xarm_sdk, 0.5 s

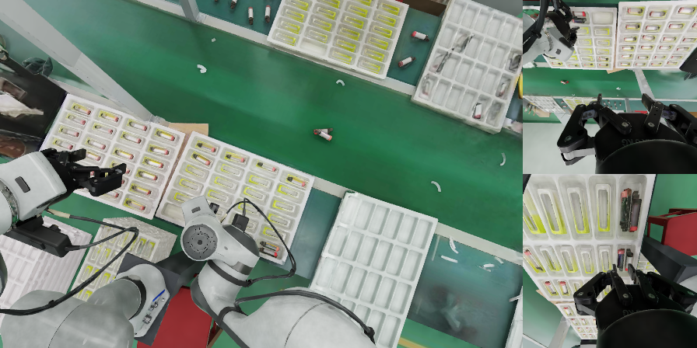R 273 231 63, 1 18 -98, -100 1 -1, 30. L 350 417 398, 48 -1 -88, -1 100 -2, 88. Camera 367 76 930, 13 6 -99, 36 -93 -1
right.set_servo_cartesian([273.2, 231.3, 62.7, -179.6, 10.1, -90.7])
right.set_gripper_position(295)
left.set_servo_cartesian([350.3, 416.6, 398.2, -179.0, 28.6, -178.7])
left.set_gripper_position(850)

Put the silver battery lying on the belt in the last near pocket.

right.set_servo_cartesian([375.3, 169.4, 119.0, -180.1, 10.4, -90.5])
right.set_gripper_position(292)
